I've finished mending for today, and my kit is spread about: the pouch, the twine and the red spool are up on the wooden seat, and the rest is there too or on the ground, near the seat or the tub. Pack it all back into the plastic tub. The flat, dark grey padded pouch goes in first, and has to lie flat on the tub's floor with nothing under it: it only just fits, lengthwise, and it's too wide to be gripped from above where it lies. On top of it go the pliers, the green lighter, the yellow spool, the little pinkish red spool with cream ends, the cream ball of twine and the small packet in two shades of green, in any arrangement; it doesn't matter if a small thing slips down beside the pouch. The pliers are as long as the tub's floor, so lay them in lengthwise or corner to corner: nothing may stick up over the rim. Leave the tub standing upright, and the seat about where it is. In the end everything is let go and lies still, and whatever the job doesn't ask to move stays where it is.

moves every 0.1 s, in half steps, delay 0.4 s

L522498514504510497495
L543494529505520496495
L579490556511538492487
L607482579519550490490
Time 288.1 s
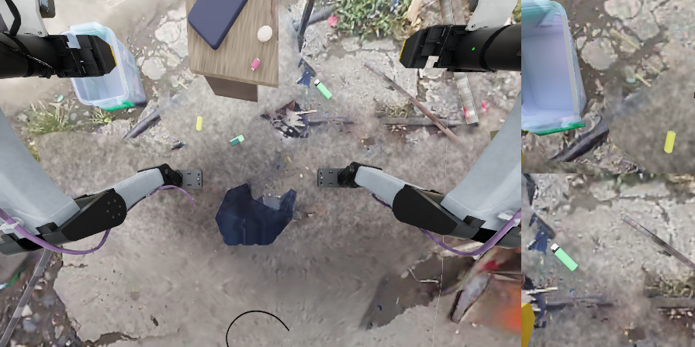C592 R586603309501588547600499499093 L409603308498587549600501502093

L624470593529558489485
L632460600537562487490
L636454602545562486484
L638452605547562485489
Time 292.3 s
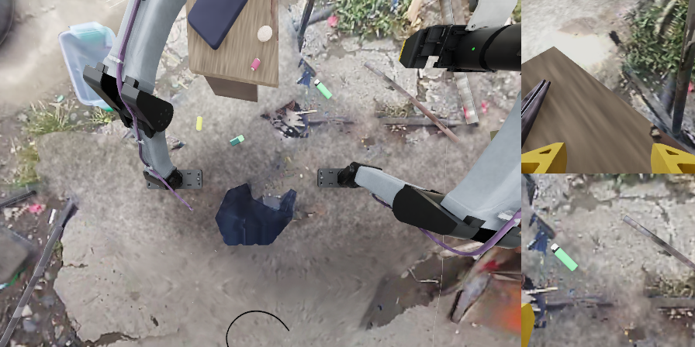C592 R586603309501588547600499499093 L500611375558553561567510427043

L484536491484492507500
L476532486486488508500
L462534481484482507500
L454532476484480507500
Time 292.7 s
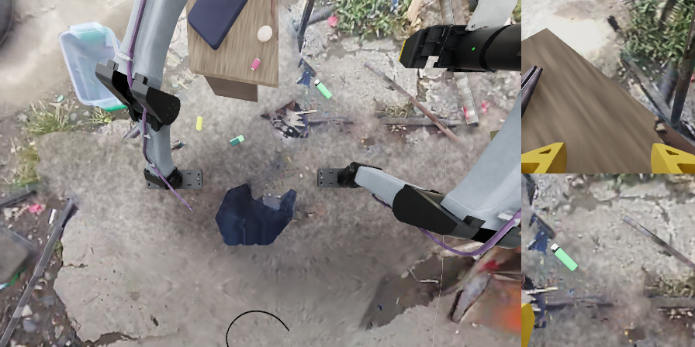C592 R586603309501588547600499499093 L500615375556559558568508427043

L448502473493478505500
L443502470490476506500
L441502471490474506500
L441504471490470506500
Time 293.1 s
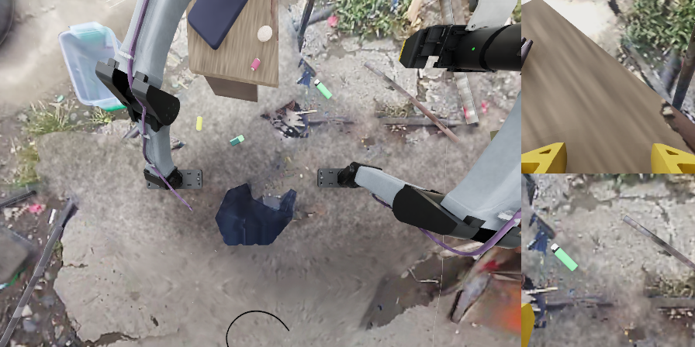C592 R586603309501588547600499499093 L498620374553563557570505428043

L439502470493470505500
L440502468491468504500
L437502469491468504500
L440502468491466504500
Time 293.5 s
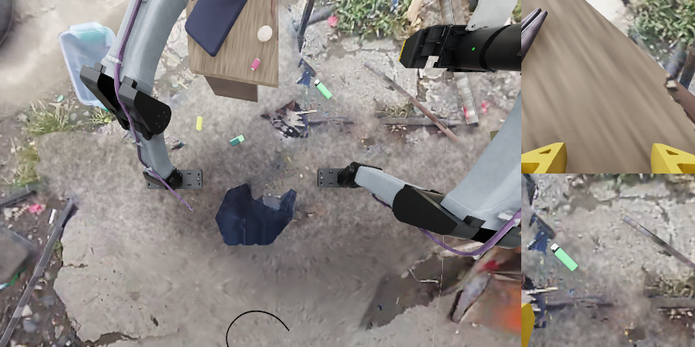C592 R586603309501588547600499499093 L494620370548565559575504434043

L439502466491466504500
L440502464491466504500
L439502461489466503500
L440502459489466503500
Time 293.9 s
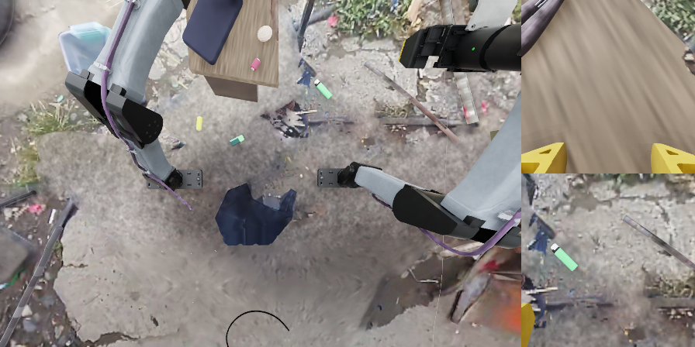C592 R586603309501588547600499499093 L488620367541567562581504442043

L440502455489466503500
L442504452489466503500
L444504448488466505500
L446506445486466504500
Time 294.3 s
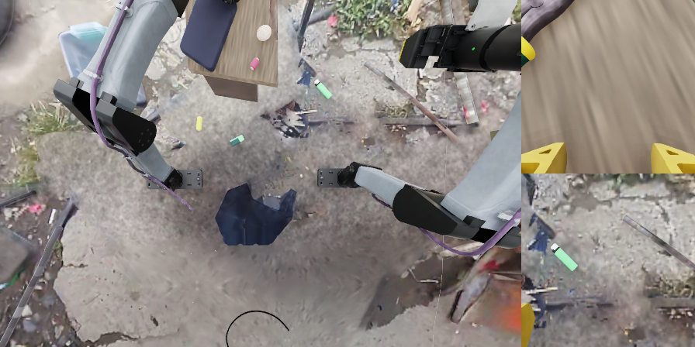C592 R586603309501588547600499499093 L483621364533569565588503452043

L447508443486468504500
L447510438485468506500
L446512437485466506500
L447512436484466505500
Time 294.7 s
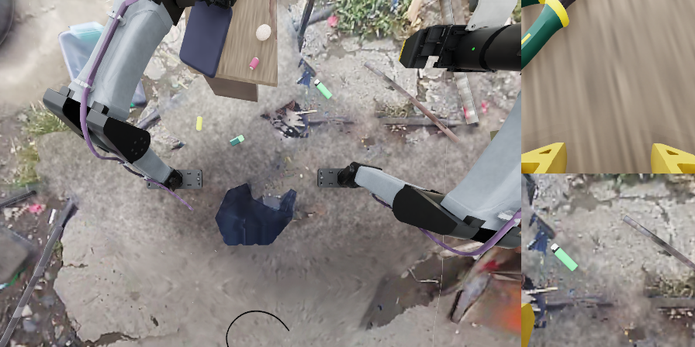C592 R586603309501588547600499499093 L478620361525570567593501464043

L446514433484466505500
L447516431484466505500
L448516429483466506500
L448518429483468506500
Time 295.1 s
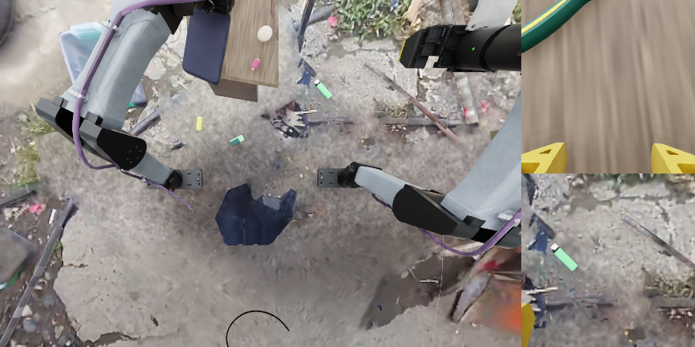C592 R586603309501588547600499499093 L474620356517572567597500475043

L450518430483468506500
L454518440484474507500
L459516450486482508500
L464516459487486507500
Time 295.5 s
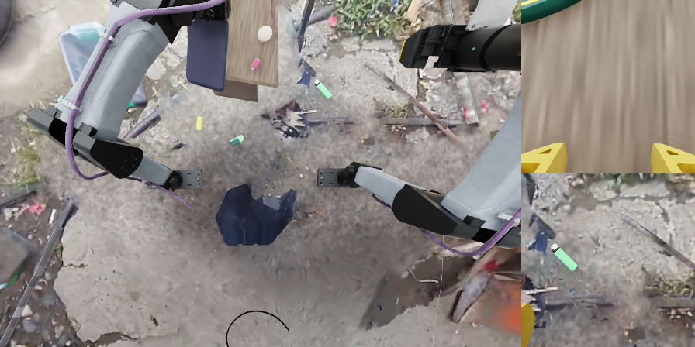C592 R586603309501588547600499499093 L471620351510574567599498488043

L466516463489490508500
L468514463489492508500
L468514463491492508500
L472512468491494508500
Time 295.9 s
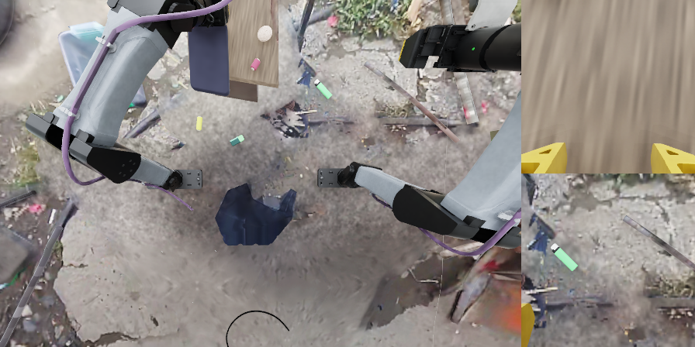C592 R586603309501588547600499499093 L469621348505575566600496496043

L480512479492494507500
L489510487494498506500
L494508494
L497506496
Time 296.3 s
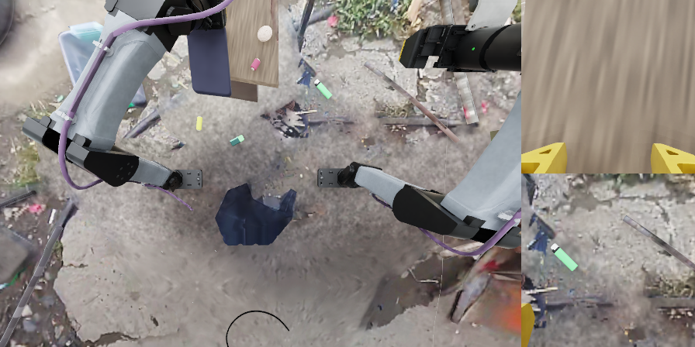C592 R586603309501588547600499499093 L467621345503576565600497499043

L497506496
L499506497
L499504497
L500504500
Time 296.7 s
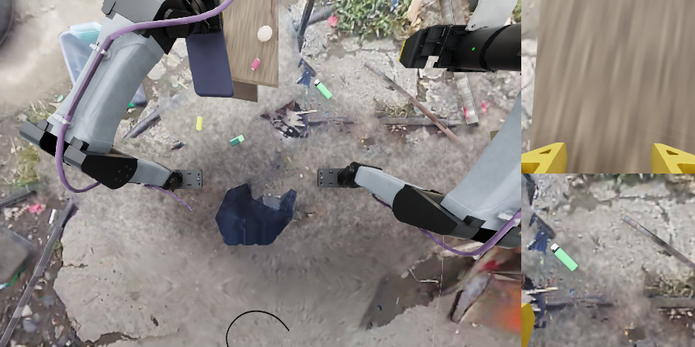C592 R586603309501588547600499499093 L465621343501577563600499501043

L500504500
L501504498
L500504500
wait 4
R489524503499492497500 L502486505
R478546506498482495500 L501470510
R460582510496468491488 L490452522501508498500
R446594518501456487488 L484438541506516494500
R440602526507448483486 L461442556521536487500
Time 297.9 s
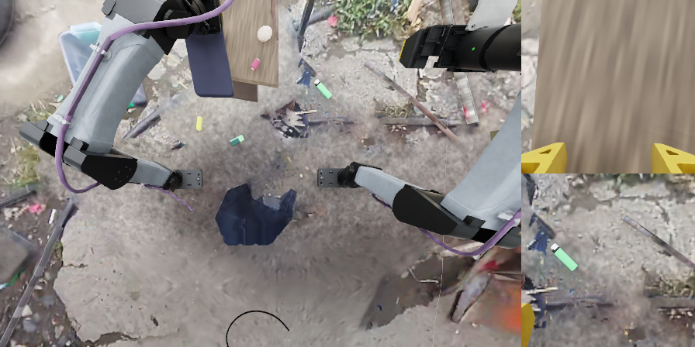C592 R586603309501588547600499499093 L465622343500578563600499501043

R440606533512444484491 L439450564534552485500
R442606538516444484487 L429452552555568487500
R441606543518442485491 L439422548578580489500
R443598544520444486489 L458406529600590501506
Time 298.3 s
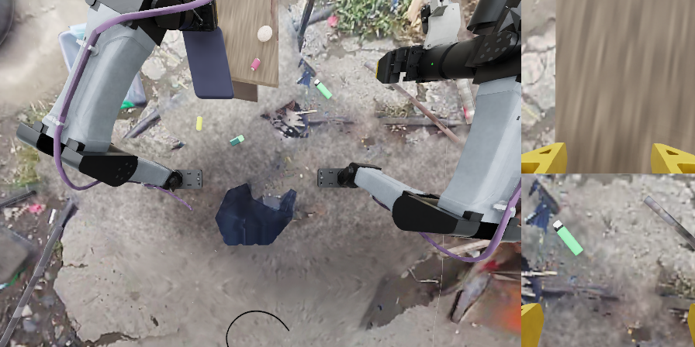C592 R579620308496593538599499514080 L462618342501581559600502496043

R444592547519446487493 L470404520611594514506
R451580546518452489492 L494412499622598527511
R456574542514458492495 L506420478627598539508
R464554535515466494495 L528434449630596550513
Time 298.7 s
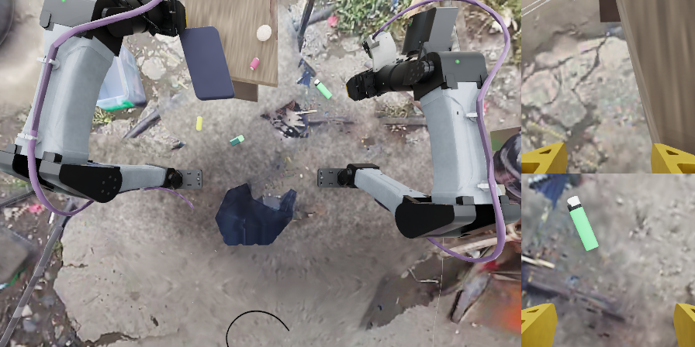C592 R569642309491594533591494542064 L444622344518575564597499474044

R472542530514472496500 L545418436642596554510
R480522523511482497500 L560408414656594558516
R486510517508488498500 L562408397664592560511
R491502511507492499500 L561422383659584560514
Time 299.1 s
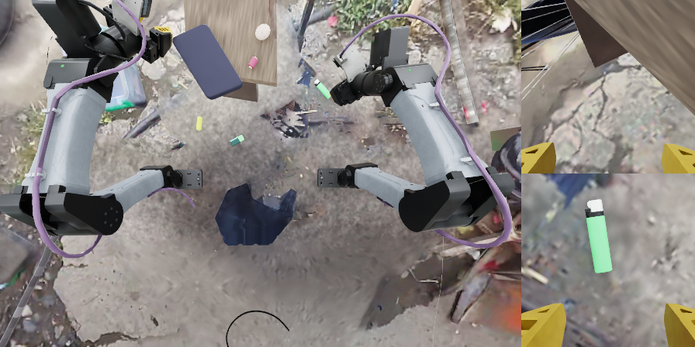C592 R562657312488593533579489561054 L437624338542550576578523442058

R494502506504494500500 L557432378653576559509
R496504503 L551440382640564553511
R496504500 L543452387627554548507
R496504500 L532456406606544539506
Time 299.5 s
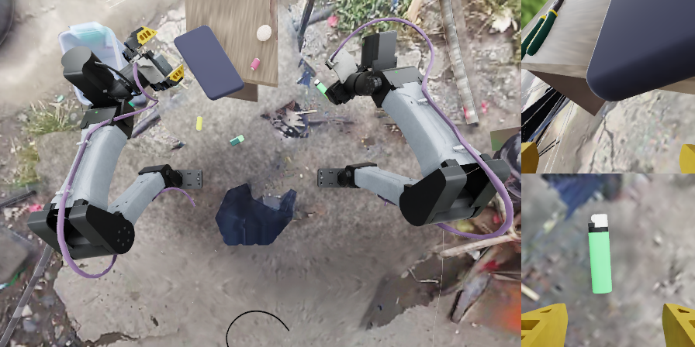C592 R559661315486592536574485566052 L443628323566523572542568440077

R496504500 L524462424590536532500
R496502500 L516460452568524522500
L509460471551516515500
L504458484540510511500
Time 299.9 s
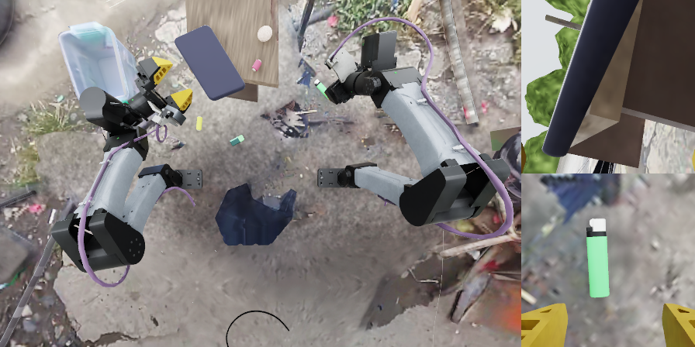C592 R559661315486592537573484567052 L450629306582505557512596474091

L501460489532508509500
L500464491528506507500
L501466494527506506500
L500468496522504506500
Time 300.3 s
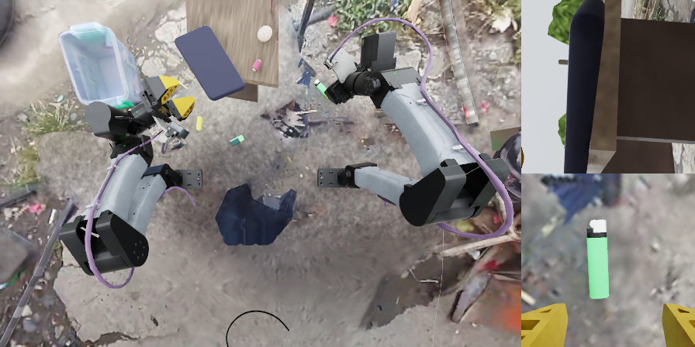C592 R559661315486592538572484567052 L452628299588500548502600495092

L501474498519502504500
L499480502512500502500
L499482502511500501500
L498488503
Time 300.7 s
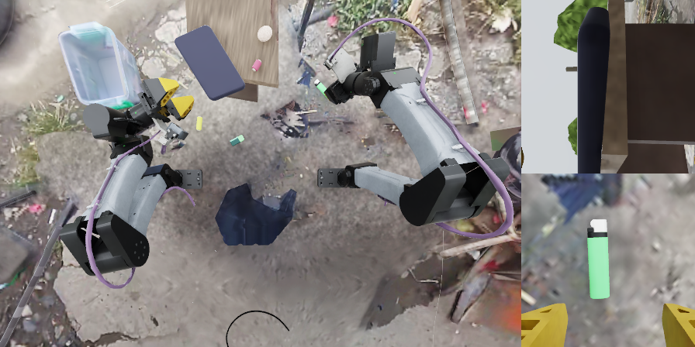C592 R559661315486592537572484567052 L453627298589499546501600501092

L498492503
L500496504
L500500504
L500502504
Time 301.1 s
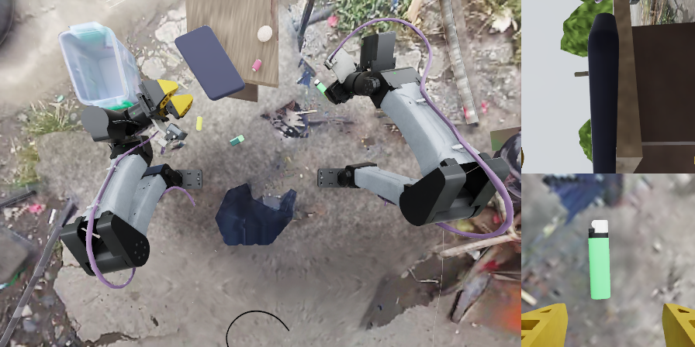C592 R559661315485592537572484567052 L453625297589497545499600508092

L501504503
hold
hold
hold
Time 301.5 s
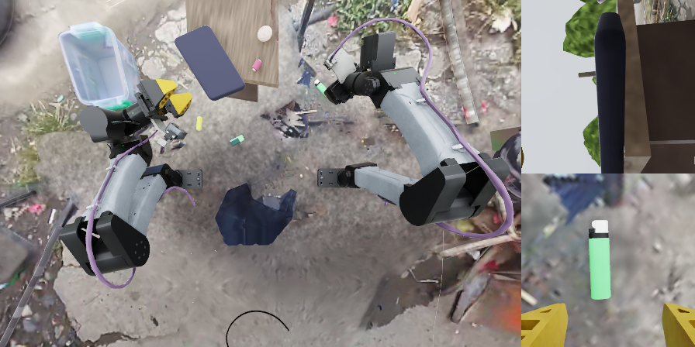C592 R559661315485592537572484567052 L453623297589496545499599510092

R492524507489500499500
R483550514481500496500
R476570523472500496500
R475566536475502495500
R481544542485504498500 L520500502499508502500
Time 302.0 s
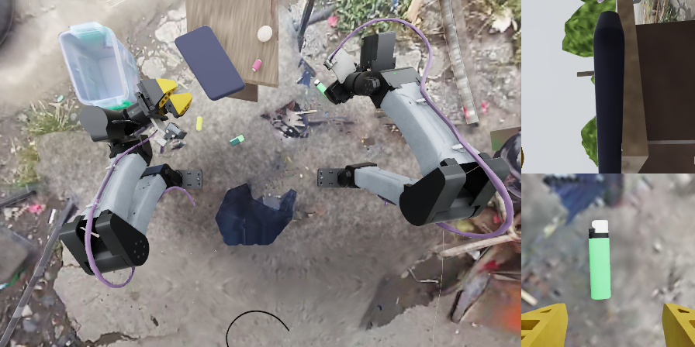C592 R559662315485592537572485568052 L453624298589497545499600509092

R489534535489506499500 L542500503498518503500
R495520525492506498500 L562500505498524503500
R496510523495506497500 L564506509496524503500
R497502521498506499500 L561512514497516501500
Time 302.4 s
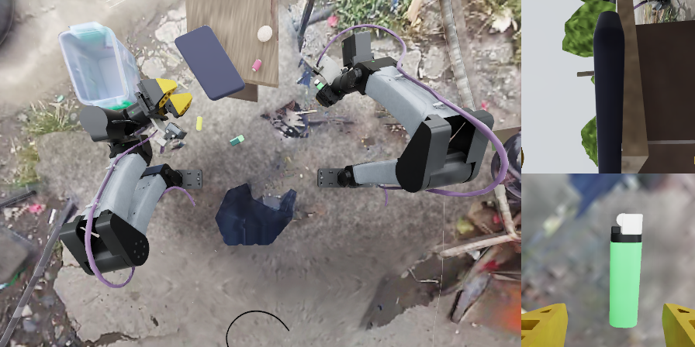C592 R555676315487598518569496572052 L453624298589497545499600509092

R500506512 L556508518500510500500
R502510508 L551500520
R502514508 L546490521509496500500
R502518508 L529490518512494500500
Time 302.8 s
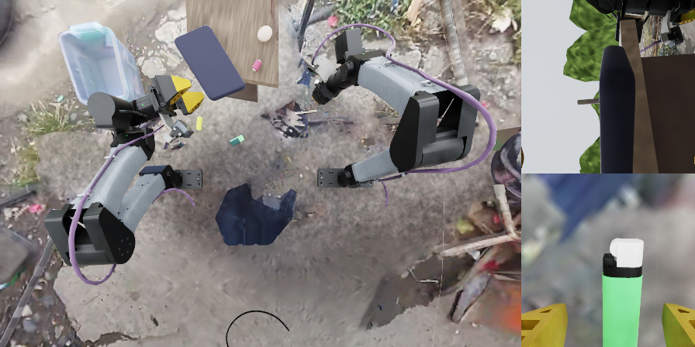C592 R554681317488598513570499572052 L462623297595498530500600507092

R502522508 L516492516509492500500
R502522508498504499460 L504496514507492499460
R503522506498504499460 L501494510509494500460
R504522500495504497467 L501494507509496500460
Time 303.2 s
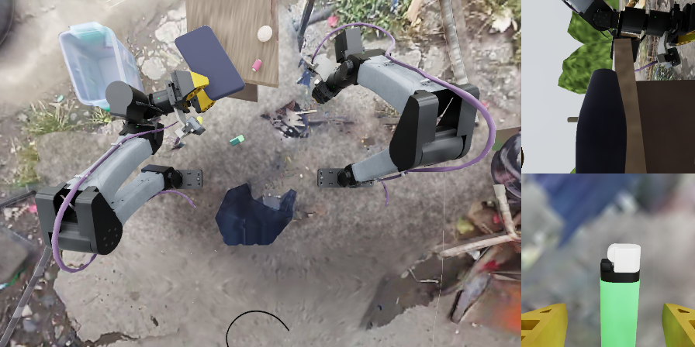C592 R554681318488598513570499572052 L471625298597499524500600504092

R508522498496504495481 L502494505509496500460
R508522498496504495481 L502496505509496500460
R508524498496504495482 L503496504506498501477
R508524498496504495490 L501500503503498502485
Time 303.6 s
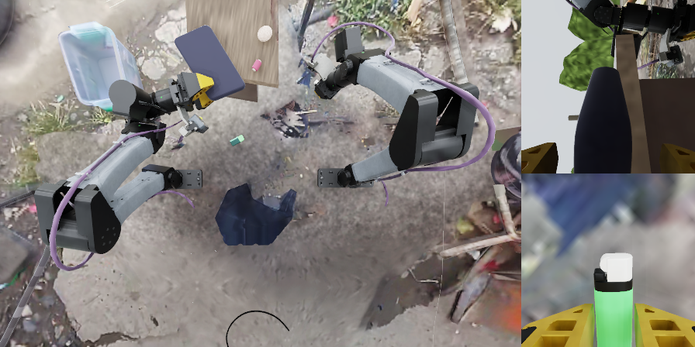C592 R553681319487598515570499571019 L472624300596498526500600505048

R508522498496504495490 L499500502502498501485
R508522498496504495490 L499500502500500500485
R508500498496504495490 L501480503
R506476497496504495490 L503460504
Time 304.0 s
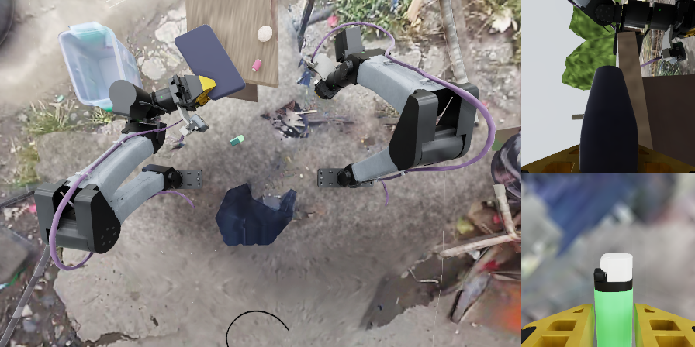C592 R553681319487598515570499571019 L473624300596498527500600508016

R493448484504496497490 L495428518491492500490
R480420475513488501490 L485406526483484497490
R443420443536468504490 L455416564457464494490
R415436411553450507490 L425446600432444490490
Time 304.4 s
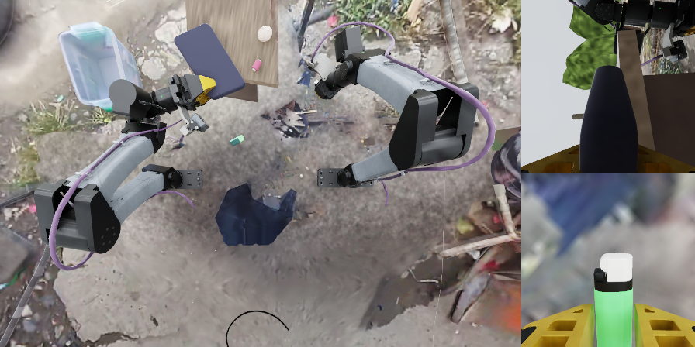C592 R553681319487598515570499571019 L473623301596498528500600508016

R391466393560440504490 L392484623410428484490
R380474419566442501490 L375508625403420477490
R369462460558452498490 L361526612401418472490
R361450486547462494490 L352536600403414468490
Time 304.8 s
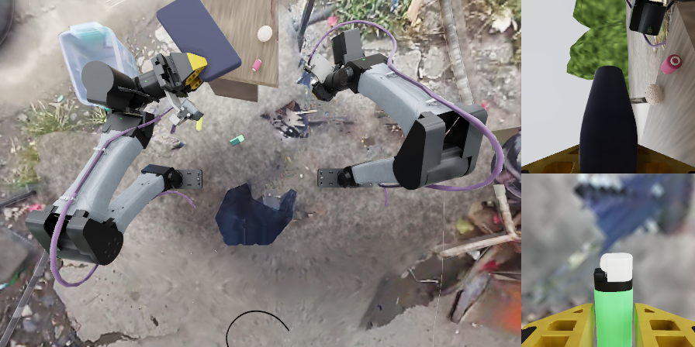C592 R547673313483596522562493578019 L470606307593497537501600507016

R354444507528470491490 L339542582408410464490
R348444518511474488490 L334544567411408462490
R347446519500472488490 L330552549415404459490
R357456505489468482490 L328558536416400457490
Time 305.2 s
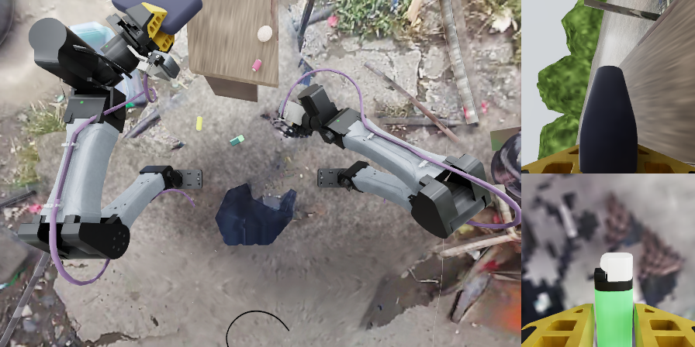C592 R526673291471590532526475593019 L451601328571510570515595471016

R372470490482464479490 L328568520421396458490
R380476481478458478490 L328574509422392459490
R400482474475458479490 L329586493427388463490
R417484472476460482490 L331592483427386466490
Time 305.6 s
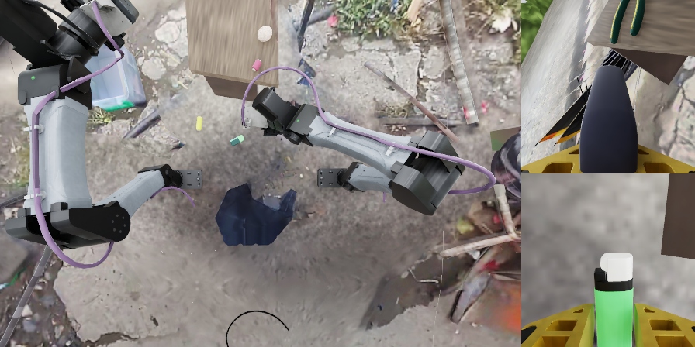C592 R501667291466589531507470595019 L428604340540531586543577453016

R444488473479468484490 L339592464434386474490
R464490475481472485490 L346588452437386481490
R489494478485482487490 L370574438446398490490
R505496482490488490490 L386562434452408496490
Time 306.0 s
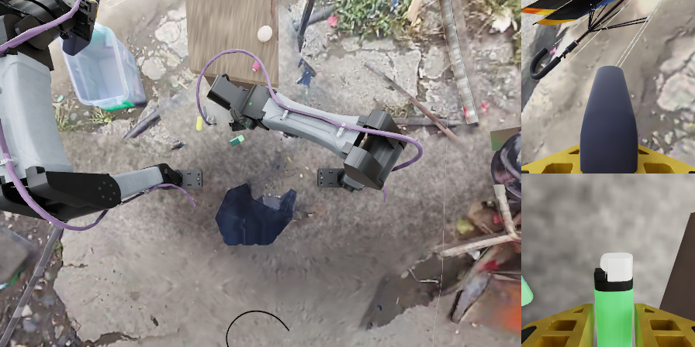C592 R474663291466593516485477596019 L398614347497562578580548464016

R515496486493494492490 L414546433462426499490
R514496492495496493490 L433534439469440501490
R511494492497498494490 L459524450479458500490
R510494494497498494490 L478516462487474499490
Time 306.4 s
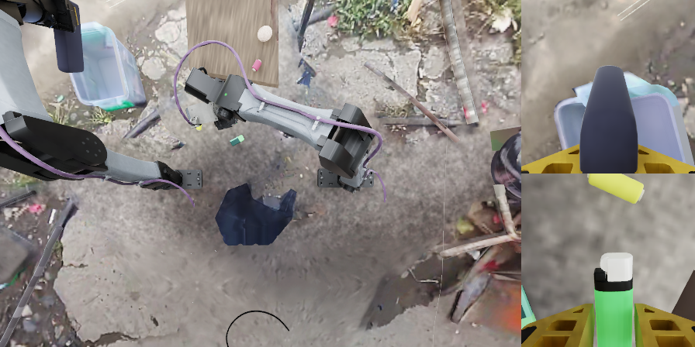C592 R465662289467594506473484595019 L375626345469582548593536498016

R506494497 L489510471492484498490
R501494498 L491508479495488497490
L492508482495490497490
L494508483495492497490
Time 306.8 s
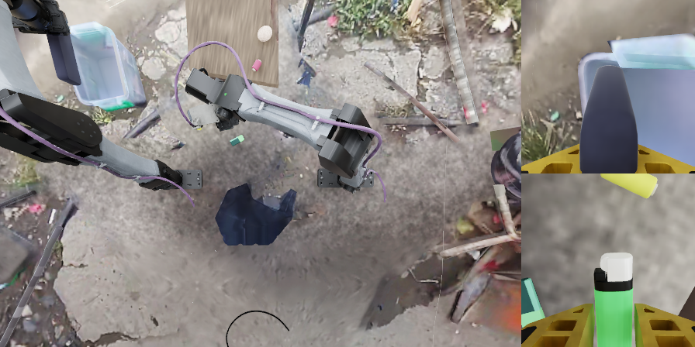C592 R466662288470595504471487595019 L366630340458586528591539516016

R500504500 L494508485495494497490
L496506491497496498490
L497504496
R497498501
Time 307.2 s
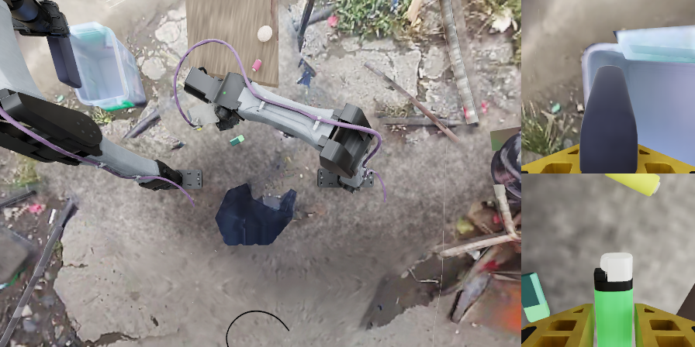C592 R467661288471596503470488595019 L365630338457587525590539519017

R499498502
hold
hold
L496524503
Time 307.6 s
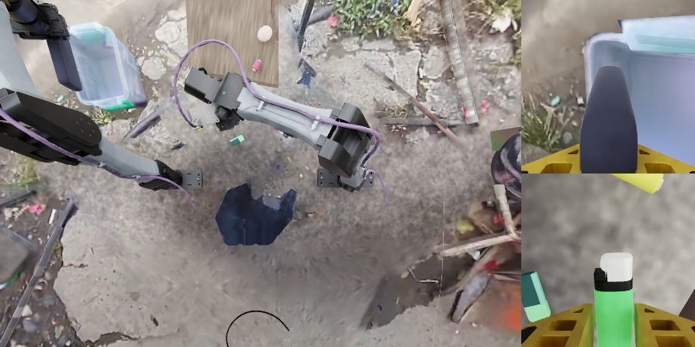C592 R467661288471596503470489595019 L364631337457588522590539521017

L492548502501498498490
L491572504
L493582508
L495578518506500501490
L495574525510500503490
L494574527511500504490
L495578525510500503490
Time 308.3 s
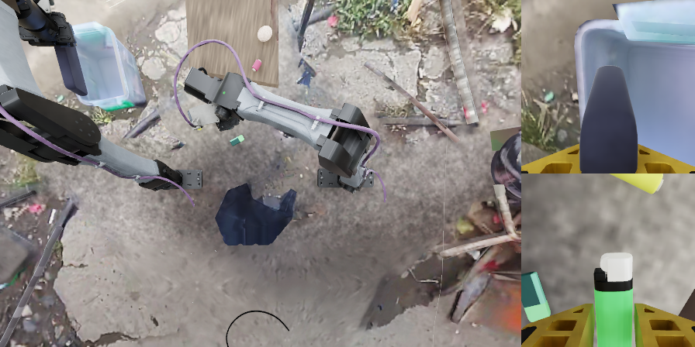C592 R467661288471596503470488595019 L364638335458589518590538520017

R500526500498500495490 L496578523508502502490
R498550499494500490490 L497576521508502502490
R498576499493500484490 L499566518508502502490
R498588499491500483490 L501558514506502501490
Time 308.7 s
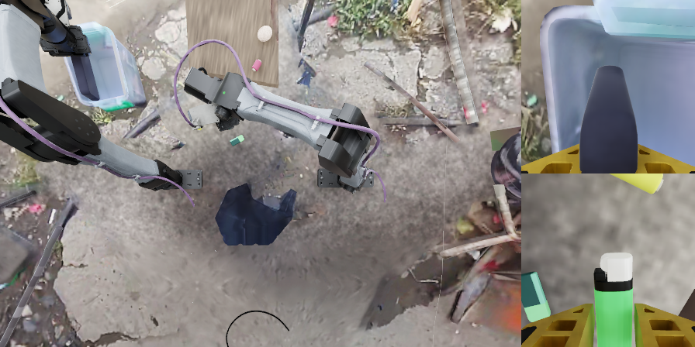C592 R467661288471596503470488595019 L363649335458589518590538521017

R498574499493500484490 L501550514
R496556500494500490490 L502548513
R492534502498500495490 L502538508
R497526501498500495490 L504528505
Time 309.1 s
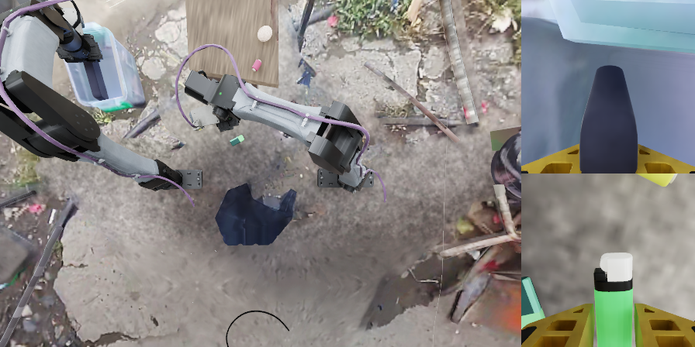C592 R467667288475597501470491595019 L363658337458589519590538522017

R498520499 L505520503
R498520499 L505518503
R499518497 L506522501
R498518499 L506526501
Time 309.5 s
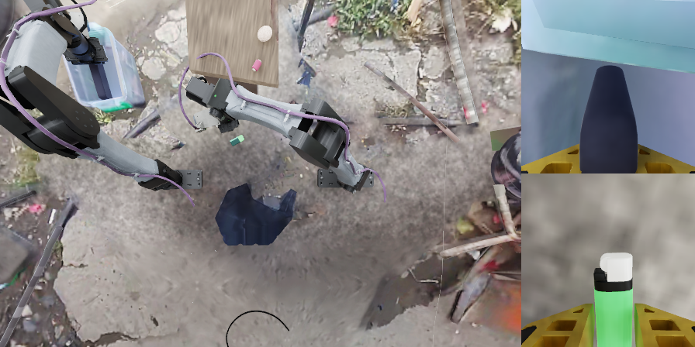C592 R467678288483598497469498595019 L362664338457588520590538522017

R498516499500500500520 L506522501500504500519
R498516499500500500520 L506518501500504500519
R500516500499500497517 L506516501500504500516
R502518508 L506516501
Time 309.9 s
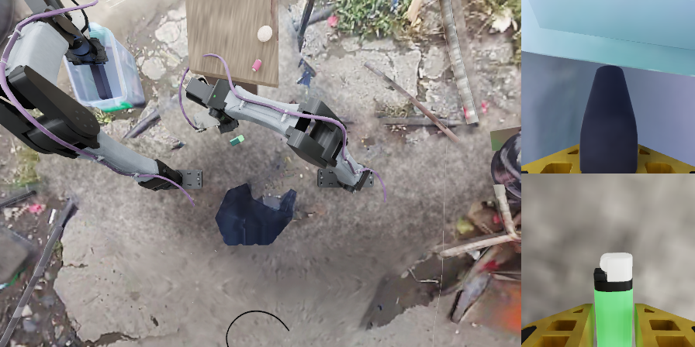C592 R467679288483599496469498595019 L362665338457588521590538523017

R502518508 L506514501
R502518508 L507514499
R502500508 L519508504504502481500
R505484507 L530496508510502466500
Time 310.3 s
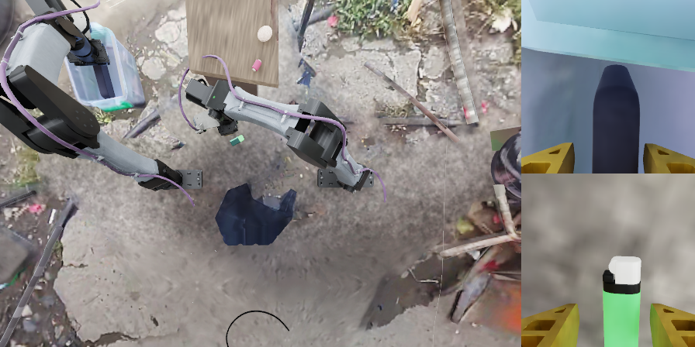C592 R467679286483598495468500595038 L362665338457588521589538523034

R507464504 L542490515515502449500
R508444502 L549484514517500436500
R516426500502504497500 L552482513517498434500
R525416496502506497500 L557486509513498436500
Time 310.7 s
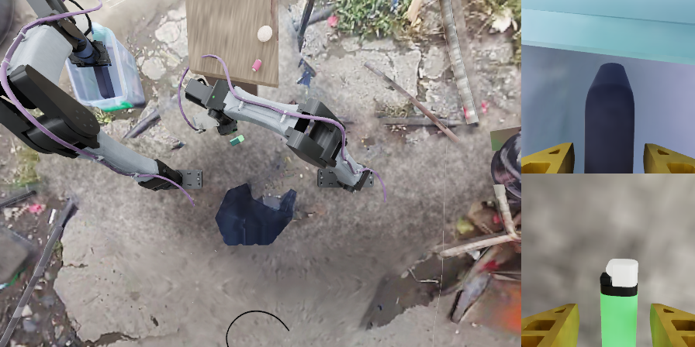C592 R466679287483598495468499595038 L363667338459589522590536522034

R561402489507520495500 L551492503507500451500
R588378483515536497500 L541492500503500465500
R626358479526558503500 L528480500501500478500
R649354480533574507500 L519468499500500484500
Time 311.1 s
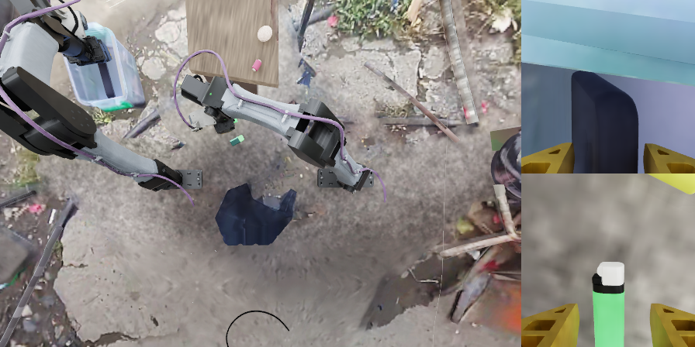C592 R465676287482598495468499595038 L366665341480593530596513525034

R657370485535584511506 L513456501501498487500
R652386491535588515506 L512452500500498488500
R653400501530592519505 L514444496500500488500
R657406506527592522500 L515438494500502488500
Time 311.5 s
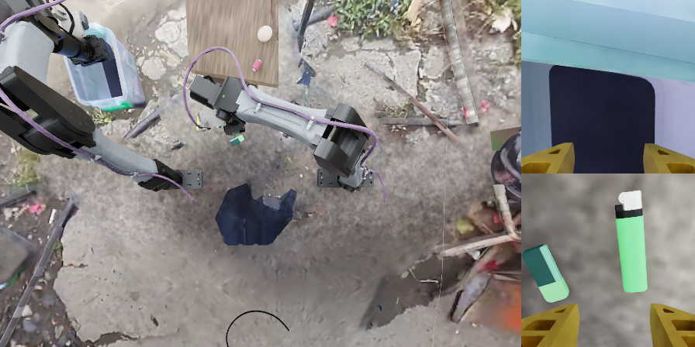C592 R475667285486599501479496598038 L371666341491594532597501525034

R665408513519594524500 L525414496503514483500
R677414519512594523500 L537394500506528481500
R688422521505594524506 L580386513513546477509
R690430513500592521506 L622394523516562475509
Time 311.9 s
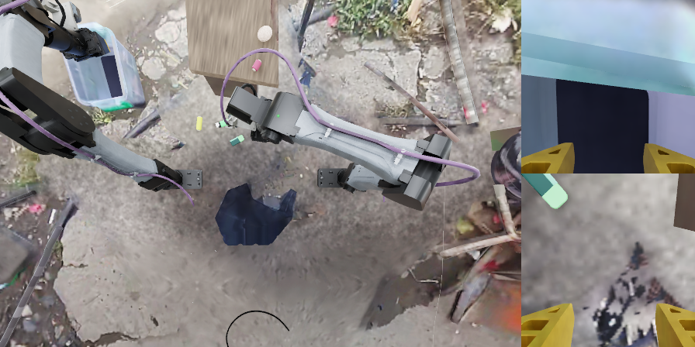C592 R501649281486596523521481596045 L370660343492594533597500525034

R683438504497586521505 L658404529520572472513
R672444496494580522500 L681400538525576473509
R645452487493566524500 L685392542533576475512
R618454482492554526500 L677388540539574476508
